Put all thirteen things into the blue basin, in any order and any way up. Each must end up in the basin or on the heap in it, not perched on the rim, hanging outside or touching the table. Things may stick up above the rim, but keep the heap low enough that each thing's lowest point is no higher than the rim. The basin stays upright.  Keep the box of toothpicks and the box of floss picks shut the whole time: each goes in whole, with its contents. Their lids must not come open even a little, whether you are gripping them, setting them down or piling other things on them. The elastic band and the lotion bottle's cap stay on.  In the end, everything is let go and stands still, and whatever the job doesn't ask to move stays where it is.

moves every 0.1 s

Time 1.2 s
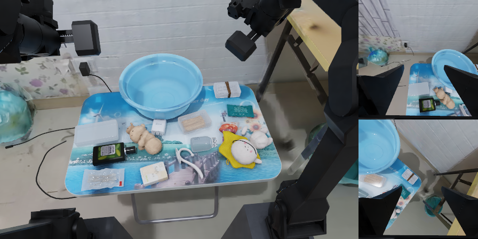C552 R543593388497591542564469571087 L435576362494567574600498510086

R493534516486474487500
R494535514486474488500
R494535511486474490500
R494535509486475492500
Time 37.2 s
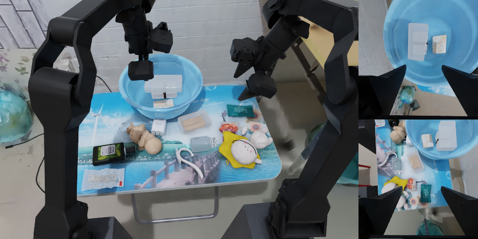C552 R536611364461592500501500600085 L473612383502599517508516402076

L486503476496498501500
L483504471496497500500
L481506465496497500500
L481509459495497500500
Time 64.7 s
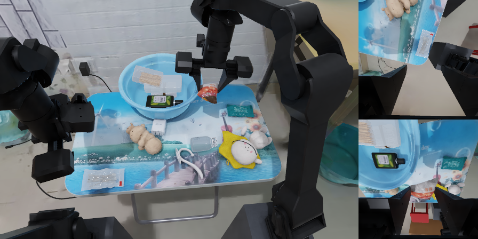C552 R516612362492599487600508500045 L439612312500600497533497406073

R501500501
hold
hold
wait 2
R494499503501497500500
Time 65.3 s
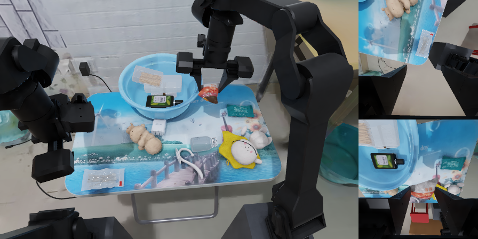C552 R517612363492599488600508500045 L439612312500600497533497406073

R475498512505489501500
R452498520510480501500
R433498521514474501500
R427498516515473501500
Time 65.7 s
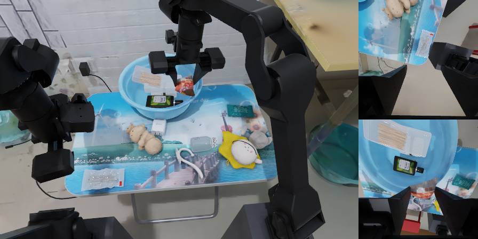C552 R496611369492600499595508529045 L439612312500600497533497406073

R435498509513477501500
R457499504508485501500
R482500502503494501500
R497500501
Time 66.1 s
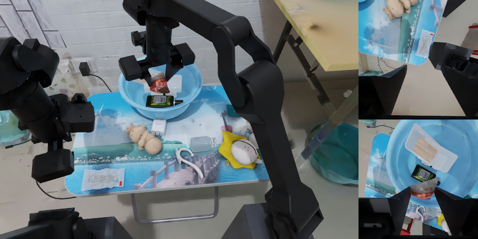C552 R481611370490599507588506546045 L439612312500600497533497406073

hold
hold
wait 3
R499520501497500497500
R499555502490500491500
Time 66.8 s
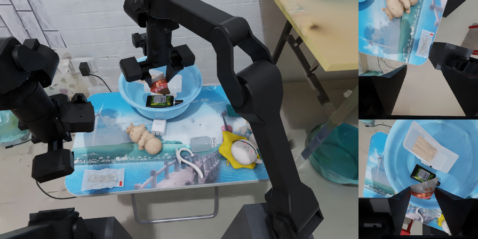C552 R481616371492600504589505546045 L439612312500600497533497406073

R500566499488500490500
R501539498493500494500
R501509500
hold
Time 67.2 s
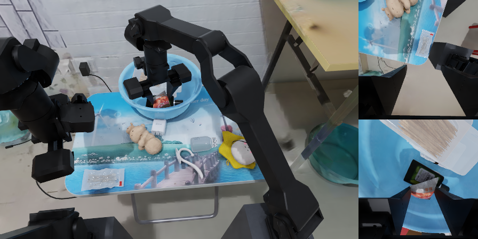C552 R482630370500600495589502546045 L439612312500600497533497406073

hold
hold
R500499500500500500518
R500499500500500500518
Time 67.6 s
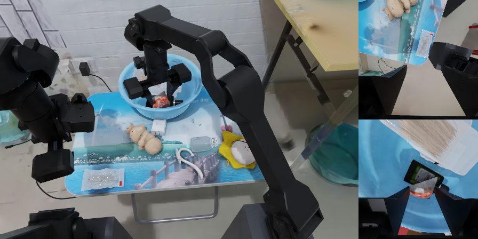C552 R482630370500600495589502546059 L439612312500600497533497406073

R500499500500500500511
hold
R500480500503500503500
R499461500507500506500
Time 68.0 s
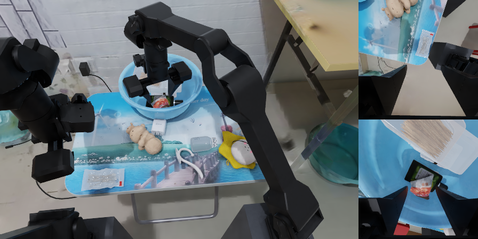C552 R481625370498600498589503546061 L439612312500600497533497406073

R508463497505503503469
R516475495500506500469
R512490495498504499483
R504497499
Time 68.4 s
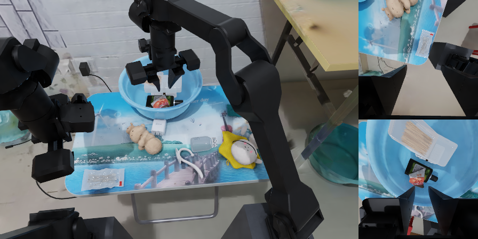C552 R486616369496600500591503541030 L439612312500600497533497406073

hold
hold
hold
hold
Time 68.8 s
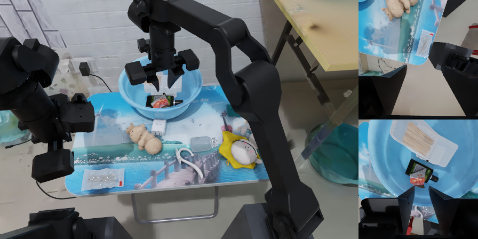C552 R485616369496600501591503541030 L439612312500600497533497406073

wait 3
R505499501
R517496503500502499500
R536494507500504499500
R553492507500505499500
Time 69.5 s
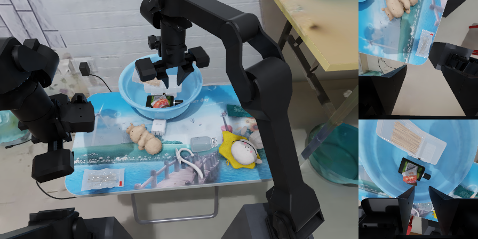C552 R495614371497600500592503538030 L439612312500600497533497406073

R566490504500506499500
R575490497499507498500
R579491490499508498500
R580495481499508498500
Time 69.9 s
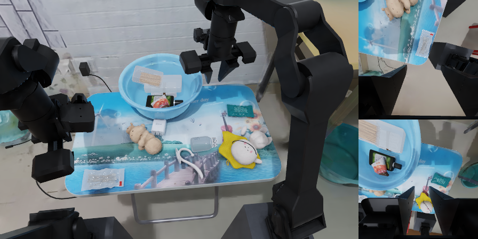C552 R525610370499600500596501528030 L439612312500600497533497406073

R576498473499509498500
R569501466499508498500
R559503463499507499500
R549505464499507499500
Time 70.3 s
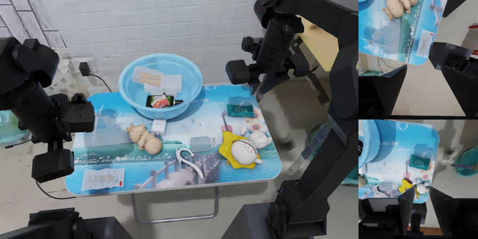C552 R551610357500600499598500517030 L439612312500600497533497406073

R538506467499506499500
R526506473499504500500
R515504483
R505502494
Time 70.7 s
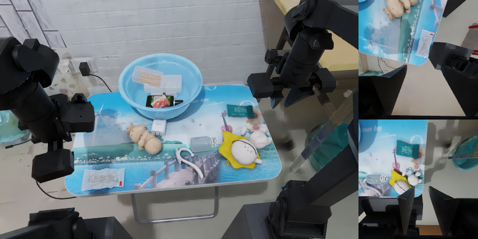C552 R561612349501600498599500513030 L439612312500600497533497406073

hold
hold
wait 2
L503506501500502500500
L510523503500507500500
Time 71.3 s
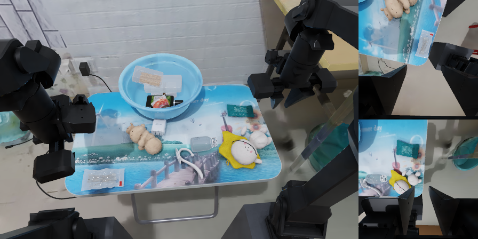C552 R561612349501600498599500513030 L440614312500600497531497405073

L519541504500513500500
L523550502500515500500
L522546498500515500500
L514532496500511500500
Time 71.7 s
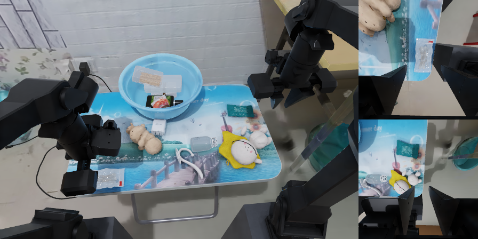C552 R561612349501600498599500513030 L448631312499600498512498401073

L506514498500505500500
L501503499
hold
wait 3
L500507501
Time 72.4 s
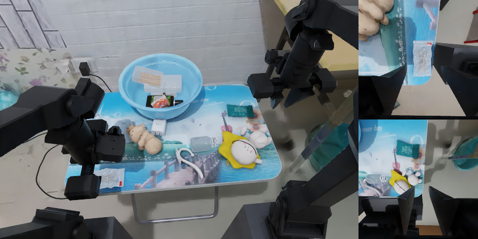C552 R561612349501600498599500513030 L449633311499600497509498400073

L500523502
L499535501
L499530498
L499514498
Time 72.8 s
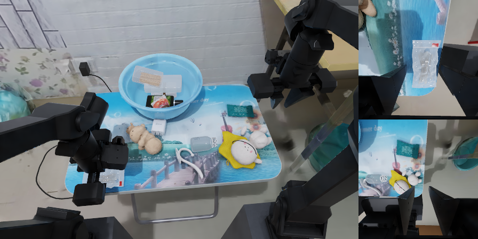C552 R561612349501600498599500513030 L448644312500600498510498401073

L500503500
hold
hold
hold
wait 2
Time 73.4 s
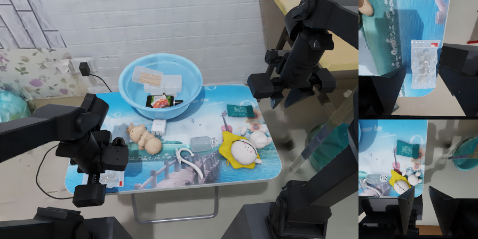C552 R561612349501600498599500513030 L448644311499600498510498401073

L500500500500500500461
L499499500500500500461
L500499500500500500475
L500499500500500500493
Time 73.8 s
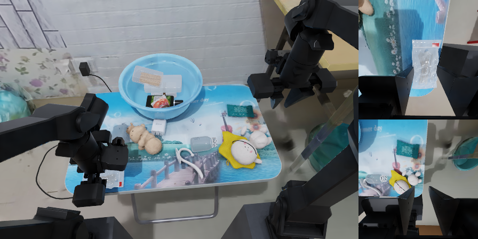C552 R561612349501600498599500513030 L448644311499600497510498401041

L500500500500500500494
L500500500500500500494
L500478500
L500457499
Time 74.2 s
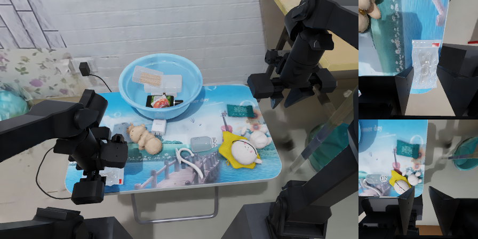C552 R561612349501600498599500513030 L448639312499600498510498400041

L509450514501495498490
L517456526500489497490
L513475521501491498504
L504492506500497500500
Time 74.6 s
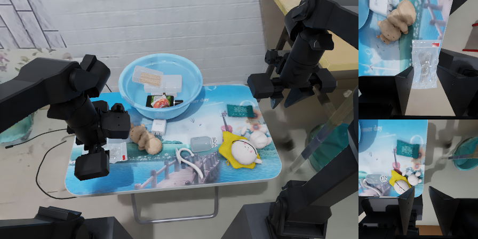C552 R561612349501600498599500513030 L453624319502600499520499402041

hold
L500501500500500500490
hold
L500500500500500500504
